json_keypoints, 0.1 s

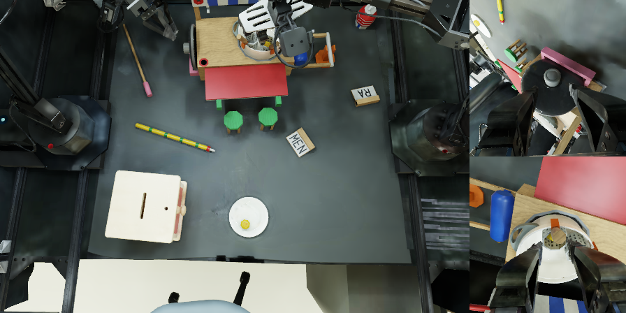R 199 -41 165, 1 0 -100, -40 92 0, 30. L 235 196 127, -52 -54 -66, 77 5 -64, 39. Camera -239 26 818, 22 1 -97, 2 -100 -1
{"right": {"points": [197.5, -41.0, 285.1, 209.3, -63.6, 165.2, 189.3, -18.0, 165.0]}, "left": {"points": [297.4, 260.1, 206.5, 257.7, 197.1, 107.9, 212.5, 194.4, 145.4]}}

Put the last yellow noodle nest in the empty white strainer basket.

{"right": {"points": [196.1, -41.3, 295.5, 209.8, -66.7, 175.6, 186.8, -14.2, 175.6]}, "left": {"points": [297.5, 260.2, 206.4, 257.9, 197.2, 107.6, 212.2, 194.5, 145.5]}}
